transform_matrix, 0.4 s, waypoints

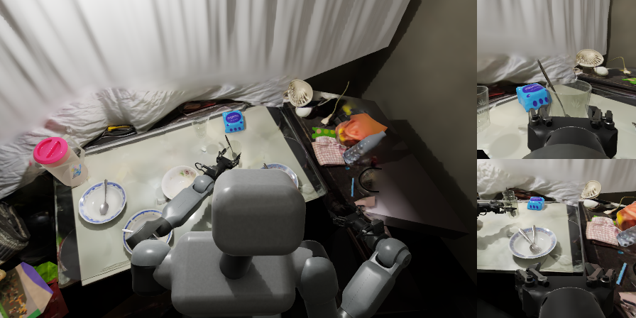R 298 -455 227, 76 29 -58, 37 -93 2, 89. L 658 -19 117, 84 -49 -22, -50 -86 0, 71. Camera -142 9 1372, 51 -3 -86, -2 -100 3
right matrix: 0.529 0.372 0.763 0.298 0.233 -0.928 0.291 -0.455 0.816 0.023 -0.578 0.227; gripper: 0.089
left matrix: 0.196 -0.503 0.842 0.658 -0.110 -0.864 -0.491 -0.019 0.974 0.003 -0.224 0.117; gripper: 0.071

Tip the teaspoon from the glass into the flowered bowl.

left matrix: 0.049 -0.523 0.851 0.643 -0.301 -0.820 -0.487 0.045 0.952 -0.233 -0.198 0.122; gripper: 0.031
